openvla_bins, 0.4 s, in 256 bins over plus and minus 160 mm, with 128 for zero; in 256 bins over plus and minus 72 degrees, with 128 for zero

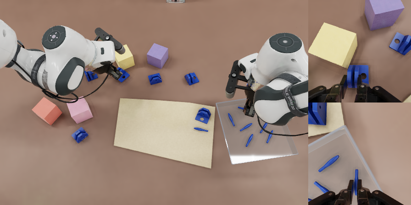R 322 20 935, 5 46 89, 35 -84 42, 8. L -140 -110 1018, 33 16 93, 72 59 -36, 19. Camera 876, -5 -46 -88

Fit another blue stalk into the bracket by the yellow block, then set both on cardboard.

113 91 61 116 136 179 0 133 114 84 129 130 131 0
